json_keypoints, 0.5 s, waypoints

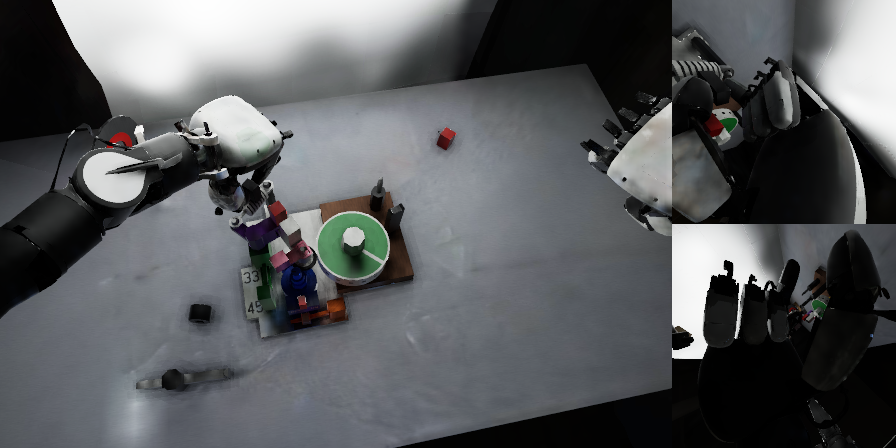R 421 -340 219, 19 19 -96, -82 -51 -26, 35, tips 43 104 69, 46 44 74, 27 74 4, 40 74 -9, 51 73 -27. L 545 88 109, -33 -37 -87, 74 -68 0, 12, tips 36 -92 67, 35 -52 68, 12 -75 5, 24 -77 -10, 38 -77 -26. Camera 224 18 640, 42 -7 -90, -16 -99 0
{"right": {"points": [398.9, -362.9, 334.6, 443.9, -325.6, 226.2, 398.6, -353.6, 211.8], "thumb": [42.9, 104.0, 69.3], "index": [45.6, 43.5, 74.4], "middle": [26.8, 74.3, 4.5], "ring": [40.2, 74.3, -9.0], "little": [51.4, 72.9, -27.0]}, "left": {"points": [584.5, 132.3, 213.6, 556.6, 77.6, 109.3, 533.0, 99.3, 109.2], "thumb": [35.9, -91.7, 67.2], "index": [34.6, -52.2, 68.2], "middle": [12.3, -74.6, 4.9], "ring": [24.2, -76.5, -9.6], "little": [38.1, -77.5, -25.8]}}

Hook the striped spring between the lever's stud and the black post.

{"right": {"points": [398.9, -362.9, 334.6, 445.9, -324.4, 226.8, 396.6, -354.7, 211.2], "thumb": [42.9, 103.3, 69.3], "index": [45.6, 43.6, 74.4]}, "left": {"points": [583.2, 135.1, 212.0, 559.4, 77.6, 107.3, 528.0, 106.3, 107.2], "thumb": [35.8, -92.9, 67.6]}}
